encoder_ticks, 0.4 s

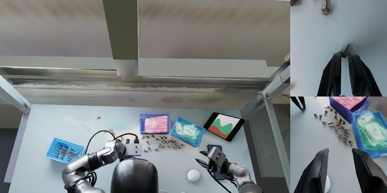R joints 12 -106 44 0 81 -50 47, 188 -246 131, 47 70 -54, 82 -57 -2, 31. L joints -47 46 -55 -24 -7 62 -48, 211 38 12, -2 -41 -91, -100 0 2, 9. Camera 1 -7 1031, 45 -1 -89, 1 -100 2
2188,838,2548,2049,2969,1481,2580,31,1508,2571,1418,1776,1963,2751,1503,9

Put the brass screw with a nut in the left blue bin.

2188,838,2548,2049,2969,1481,2580,32,1545,2705,1586,1648,1884,2865,1472,0
